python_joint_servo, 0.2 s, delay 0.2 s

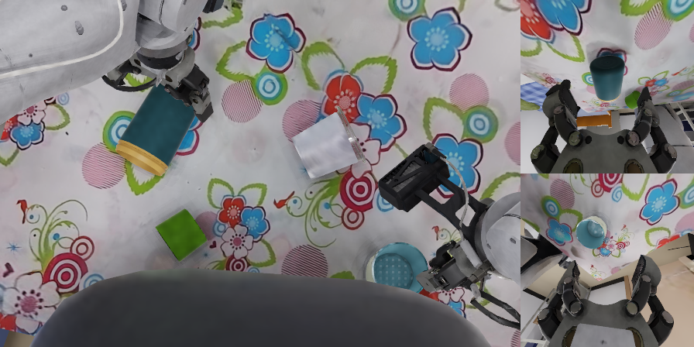R joints -17 -23 5 -124 -14 13 75, 295 -210 143, 2 13 -99, 72 -69 -7, 98. L joints 4 -77 18 -50 -13 12 -74, 465 147 75, -18 5 -98, -38 -92 2, 106. Camera 175 -3 1025, 21 2 -98, 11 -99 0
right.servo_j([-0.302, -0.409, 0.092, -2.169, -0.248, 0.227, 1.307])
right.gripper.move(0.098)
left.servo_j([0.073, -1.343, 0.314, -0.876, -0.223, 0.209, -1.286])
left.gripper.move(0.106)

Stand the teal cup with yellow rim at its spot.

right.servo_j([-0.298, -0.318, 0.119, -2.199, -0.219, 0.150, 1.257])
left.servo_j([0.165, -1.443, 0.343, -0.700, -0.205, 0.157, -1.262])
